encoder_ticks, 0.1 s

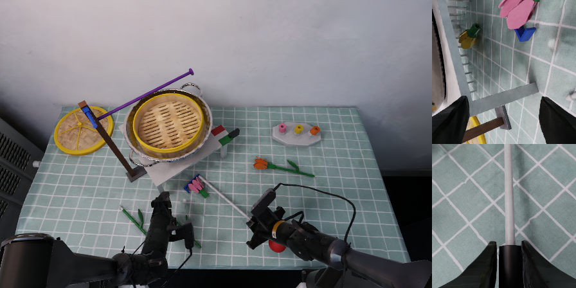R joints 46 71 -14 5 3 -6, 167 -123 53, 37 39 -84, 72 -70 -1, 18. L joints -81 87 -20 79 56 -59, 208 137 95, 83 2 -56, -56 -3 -83, 59. Camera -17 -15 849, 50 1 -87, 1 -100 0
2574,2858,1892,2109,2084,1981,18,1132,3038,1818,2952,2686,1372,59

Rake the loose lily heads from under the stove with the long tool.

2584,2775,1973,2111,2080,1977,0,1132,3038,1818,2952,2686,1372,60
